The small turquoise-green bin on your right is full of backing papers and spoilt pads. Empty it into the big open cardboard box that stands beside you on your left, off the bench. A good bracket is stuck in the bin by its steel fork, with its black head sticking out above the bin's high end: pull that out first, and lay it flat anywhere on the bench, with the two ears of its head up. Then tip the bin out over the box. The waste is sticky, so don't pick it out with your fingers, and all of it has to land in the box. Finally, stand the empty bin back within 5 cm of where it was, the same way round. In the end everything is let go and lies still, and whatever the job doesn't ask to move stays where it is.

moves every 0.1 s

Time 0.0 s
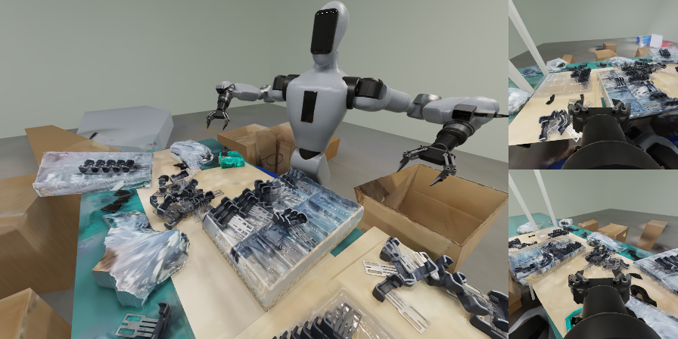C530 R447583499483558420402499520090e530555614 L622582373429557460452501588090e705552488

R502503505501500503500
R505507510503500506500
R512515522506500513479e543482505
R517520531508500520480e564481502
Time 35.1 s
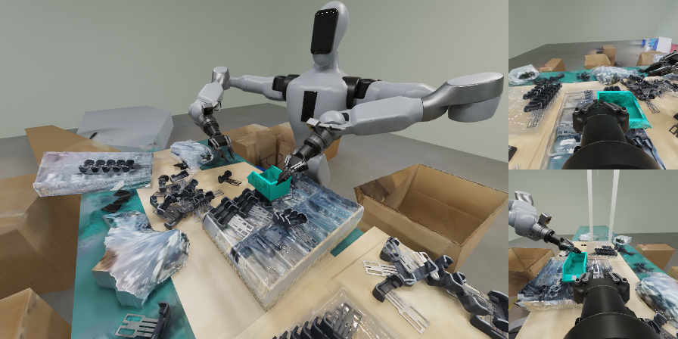C530 R479584412550542424416500445028e454525553 L515595386430556455446501584002e646526385

L443504520e427511484
L452504517
L469503509
L480502506
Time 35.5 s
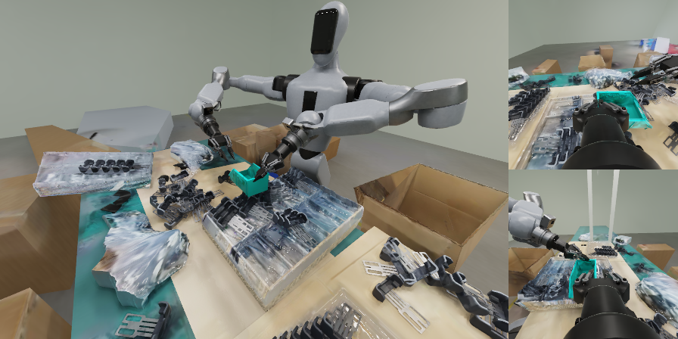C530 R479584412550542424416500445028e454525553 L498596392430555455446500584002e624529381

L492502501
L497501502
hold
hold
R503507497499500499500
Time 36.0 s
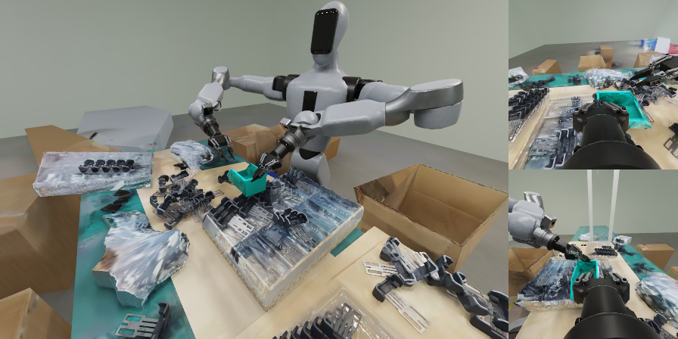C530 R479585412550542424416500445028e454526552 L497596393430555455446500584002e622529381

R505514493498500499500
R508522490498500498500
R509526487498501498500
R509524488
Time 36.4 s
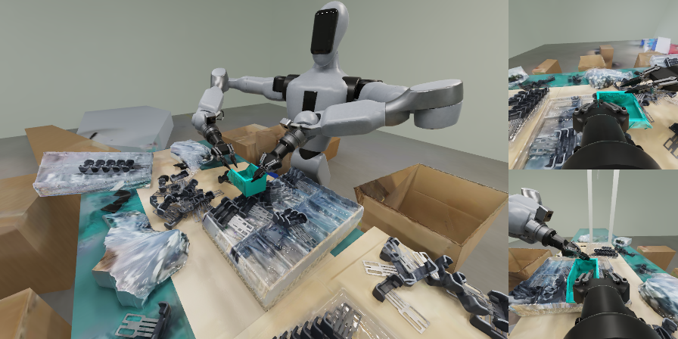C530 R482593407550538423416500445028e453527547 L497597393430556455446500584002e622529381

R508519490
R504511492
R502508495
R501504497500500500472
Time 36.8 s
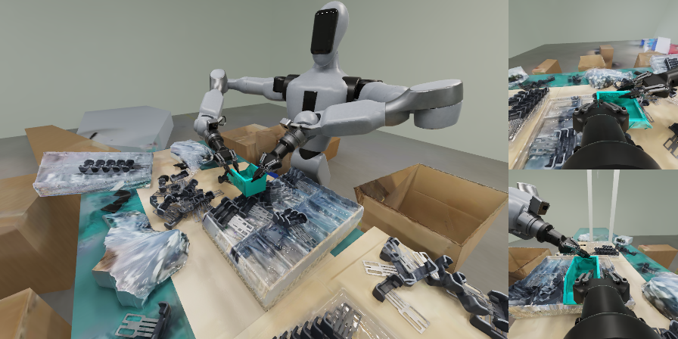C530 R484597405551538423416500445023e452529543 L497597393430556455446500584002e622529381

R500502499500500500472
R500501499500500500484
hold
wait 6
L500500500500499500527
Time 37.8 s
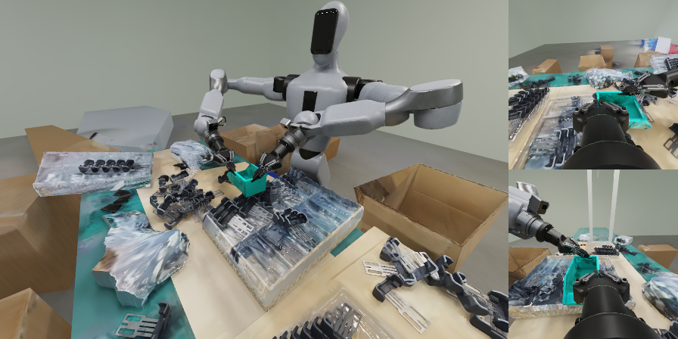C530 R484597404551538423416500445002e452529543 L497597392430556455446500584004e622530381

L500500500500499500527
L500500500500500500520
R499498499 L500501500501500500506
R499498499
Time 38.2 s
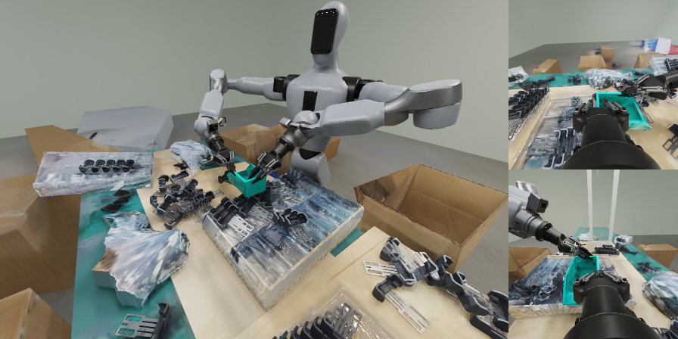C530 R484598405550539423416500445002e452529543 L497596393430555455446500584027e622529381

hold
L501501499
L504498501
L506494502
L511484508
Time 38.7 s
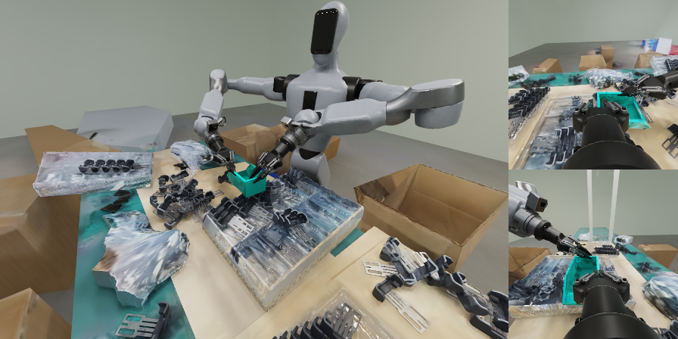C530 R484598405551539423416500445002e452529543 L499595393431556455445499584028e623529381

L515476511
R498500507500502500499 L516472514
R497500513500504500499 L517473514
R493501530500509500499 L512480511
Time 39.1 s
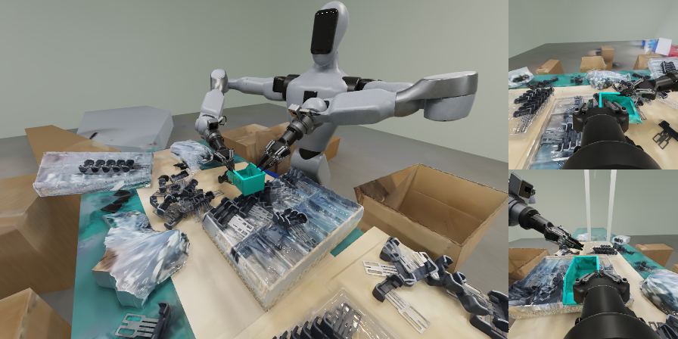C530 R483597407548538421415500448002e452529546 L505586397431556455445499583028e628525381

R491502543501513499499 L507486507
R489502556501517499499 L504494503
R489500562500519499499 L502497501
R490500566500520499499
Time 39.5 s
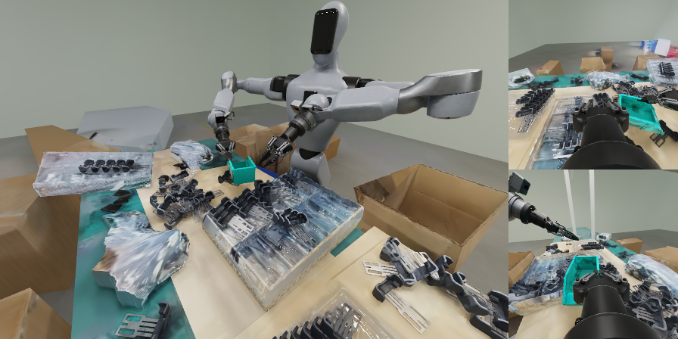C530 R475598428527539412404501471002e464532576 L506583398430556455445499584028e630523382

R491501565501521499499 Le498492501
R492502563500522499499 Le497491501
R492505563500522499499
R492509564501523499499 L500501503
